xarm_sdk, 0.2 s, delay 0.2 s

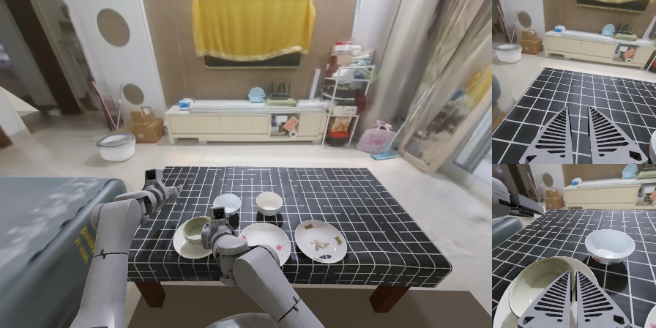R 547 161 67, 76 32 -57, 32 -94 -11, 8. L 696 329 122, 85 2 -52, 11 -98 14, 33. Base. Camera 39 24 675, 84 0 -55, 0 -100 0
right.set_servo_cartesian([547.2, 161.2, 67.1, -168.8, -54.4, 9.5])
right.set_gripper_position(57)
left.set_servo_cartesian([696.2, 329.5, 122.2, 164.8, -57.1, 18.9])
left.set_gripper_position(231)
base.move(0.0, 0.0, 0.0)

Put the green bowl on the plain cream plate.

right.set_servo_cartesian([547.6, 161.3, 62.6, -168.8, -54.2, 9.5])
right.set_gripper_position(240)
left.set_servo_cartesian([696.1, 329.4, 122.1, 164.8, -57.0, 18.9])
left.set_gripper_position(237)
base.move(-0.1, 0.1, 0.0)
